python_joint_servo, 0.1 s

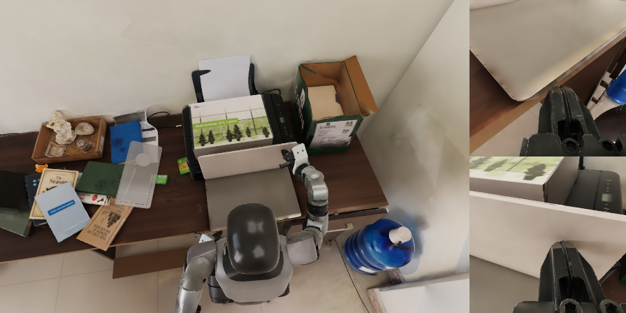R joints -37 -28 -19 -26 26 78 23, 374 -152 207, 84 42 -33, 44 -90 -2, 0. L joints 37 20 -6 -7 -6 -26 -33, 140 98 2, 74 -60 -30, -62 -78 2, 0. Camera -155 43 1066, 52 -1 -86, -4 -100 -1
right.servo_j([-0.653, -0.494, -0.328, -0.455, 0.462, 1.358, 0.405])
right.gripper.move(0.000)
left.servo_j([0.652, 0.353, -0.111, -0.116, -0.102, -0.462, -0.572])
left.gripper.move(0.000)

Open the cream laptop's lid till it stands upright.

right.servo_j([-0.683, -0.494, -0.329, -0.449, 0.455, 1.345, 0.404])
left.servo_j([0.633, 0.346, -0.096, -0.126, -0.108, -0.463, -0.556])
